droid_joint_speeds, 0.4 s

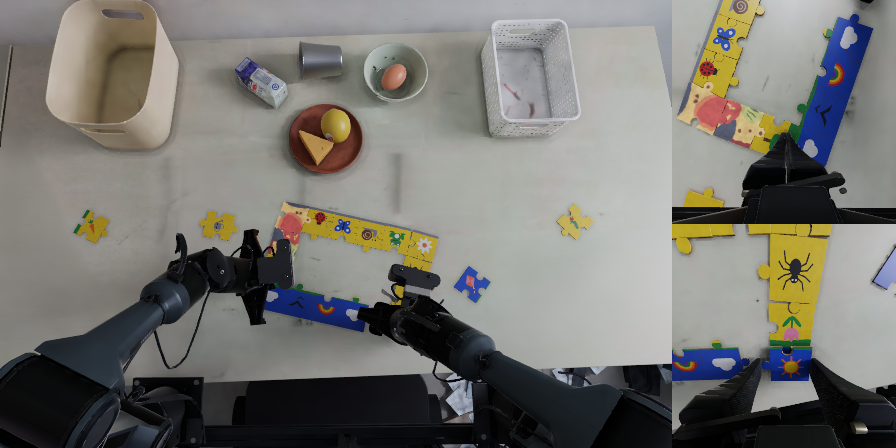R joints 53 96 -38 3 38 66, 140 -112 22, -1 1 -100, -27 -96 0, 61. L joints -25 103 -38 -44 27 98, 229 119 15, 5 -35 -94, -100 -10 -1, 0. Camera 156 7 834, 21 -1 -98, -1 -100 0

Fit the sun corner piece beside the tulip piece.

[0.04, 0.01, 0.03, -0.01, -0.04, 0.06, 0.40, -0.01, 0.00, 0.00, 0.00, 0.00, 0.00, 1.00]
